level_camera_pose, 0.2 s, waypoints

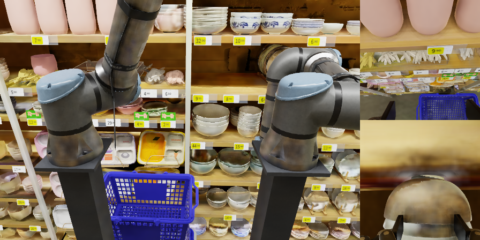R 568 599 1216, 10 35 93, -99 0 10, 66. L -351 -40 958, -1 87 49, 100 3 -5, 88. Camera 399, 0 44 90, 100 0 0
R642650554510535593401500510066 L412490489499587549600503495088

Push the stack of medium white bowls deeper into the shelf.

R642649554510534593401500510066
